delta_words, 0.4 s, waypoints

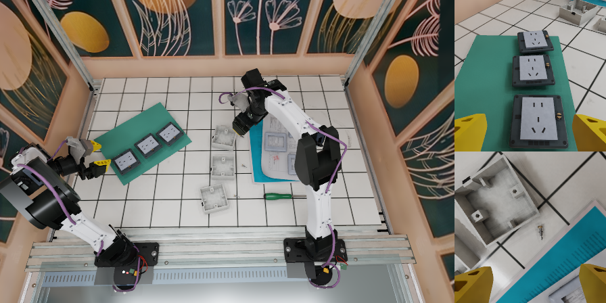R 63 816 571, -26 95 20, 67 3 74, 65. L -424 799 434, 69 43 59, 62 8 -78, 65. Camera 933, 0 87 49, 100 0 0

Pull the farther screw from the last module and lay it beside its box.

R up 7 away 2 tipaway 1 open 1 L right 1 down 2 near 1 tipnear 1 open 1
